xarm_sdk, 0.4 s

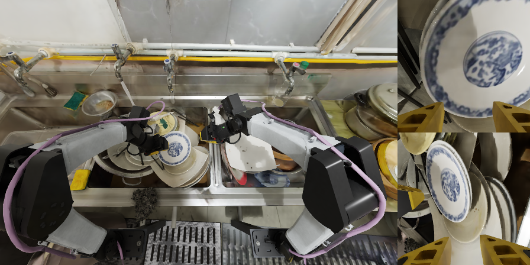R 365 -28 70, 2 68 -74, 10 -73 -67, 25. L 338 167 12, 4 -36 -93, 18 -92 36, 41. Camera 106 0 618, 47 0 -88, 0 -100 0
right.set_servo_cartesian([364.5, -27.9, 69.7, -137.6, -4.8, 3.6])
right.set_gripper_position(227)
left.set_servo_cartesian([337.7, 167.2, 12.3, 159.0, 1.6, 10.7])
left.set_gripper_position(371)

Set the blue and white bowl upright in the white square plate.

right.set_servo_cartesian([364.2, -12.5, 50.0, -136.7, -3.9, 3.6])
right.set_gripper_position(217)
left.set_servo_cartesian([350.1, 162.2, 11.6, 156.8, 0.5, 10.2])
left.set_gripper_position(291)
